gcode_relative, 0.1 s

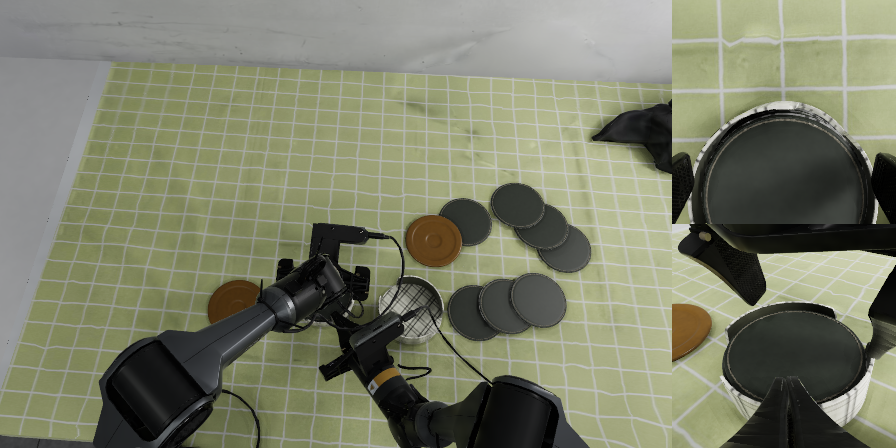R 255 45 45, 77 55 -32, 57 -82 -2, 0. L 325 71 54, 35 0 -94, -5 -100 -2, 99. Camera 17 44 931, 43 1 -90, 5 -100 1

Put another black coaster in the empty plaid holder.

T1 G91 G1 X0.0 Y0.0 Z0.0 A0.0 B0.0 C0.3 S0.0
T2 G91 G1 X-0.9 Y1.7 Z10.9 A-0.1 B-1.0 C-1.4 S99.8
